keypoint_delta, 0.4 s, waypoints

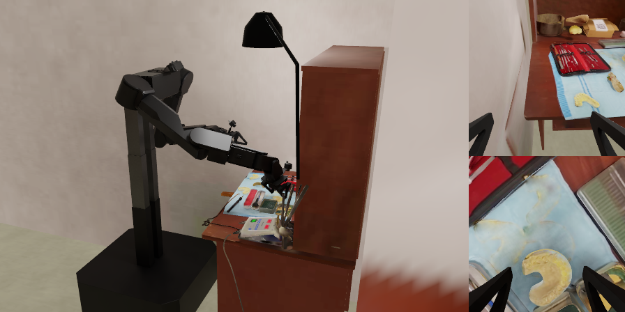R 192 768 1627, 27 94 22, 64 0 -77, 75. L 40 680 2014, 88 35 -30, -33 2 -94, 99. Camera 804, 0 34 94, 100 0 0

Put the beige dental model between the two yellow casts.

R500523502495500504502500498 L500500500502500504499500496
